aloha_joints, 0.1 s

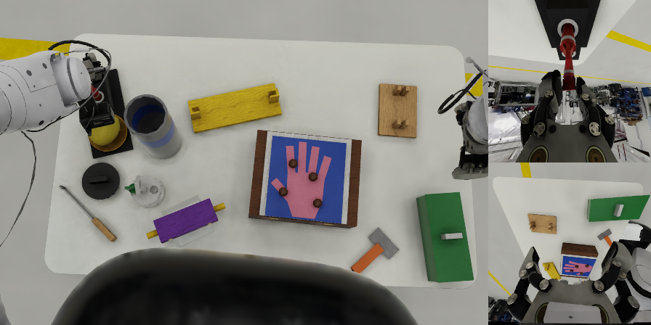R joints 29 -29 -41 -94 145 57 -51, 415 -400 242, 2 -14 -99, -99 -10 0, 123. L joints -15 -65 72 -70 103 -15 -2, 556 377 122, 47 16 -87, -32 95 0, 26. Camera 170 -9 1092, 20 2 -98, 8 -100 0
[-0.256, -1.137, 1.262, -1.214, 1.797, -0.259, -0.027, 0.21, 0.501, -0.513, -0.707, -1.643, 2.524, 0.992, -0.894, 1.00]

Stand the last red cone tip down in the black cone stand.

[-0.224, -1.145, 1.256, -1.186, 1.793, -0.253, -0.032, 0.19, 0.501, -0.513, -0.707, -1.643, 2.524, 0.992, -0.894, 1.00]
